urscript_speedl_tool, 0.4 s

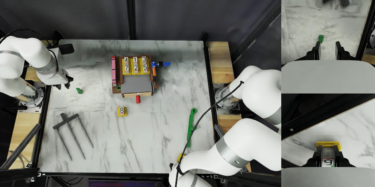R 198 949 -26, 24 87 44, -88 0 48, 20. L -365 817 328, 0 100 -1, -100 0 -9, 31. Camera 991, 0 94 33, 100 0 0

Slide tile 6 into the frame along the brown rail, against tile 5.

speedl(in_tool([-0.131, 0.154, -0.017, -0.14, 0.01, -0.24]), a=5) # right
rq_move(255) # right
speedl(in_tool([0.000, 0.000, 0.000, 0.00, 0.00, 0.00]), a=5) # left
rq_move(162) # left
